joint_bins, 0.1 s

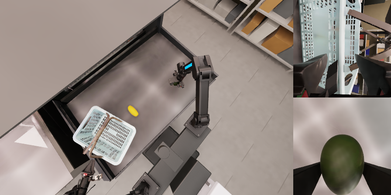R joints -42 152 79 -18 -1 -101, 279 -505 87, -1 1 -100, -86 51 1, 62. L joints 50 160 101 -73 64 -127, 335 421 206, 51 -80 -33, 9 -33 94, 54. Camera 230 -29 1079, 16 -17 -97, -74 -68 0

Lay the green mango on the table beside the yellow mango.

133 121 123 127 128 140 142 128 128 128 128 128 128 161
